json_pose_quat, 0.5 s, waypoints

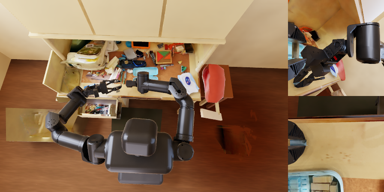R 456 1 15, -1 0 -100, 100 0 -1, 11. L 446 170 196, 30 -95 -9, -75 -18 -64, 32. Camera 27 -21 1231, 30 1 -95, 3 -100 0
{"right": {"position": [0.456, 0.001, 0.015], "rotation": [0.001, -0.708, -0.707, 0.004], "gripper": 0.011}, "left": {"position": [0.446, 0.170, 0.196], "rotation": [0.188, 0.411, -0.613, 0.648], "gripper": 0.032}}

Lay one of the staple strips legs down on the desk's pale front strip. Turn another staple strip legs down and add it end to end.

{"right": {"position": [0.457, 0.002, 0.014], "rotation": [-0.002, -0.707, -0.707, 0.002], "gripper": 0.026}, "left": {"gripper": 0.021}}
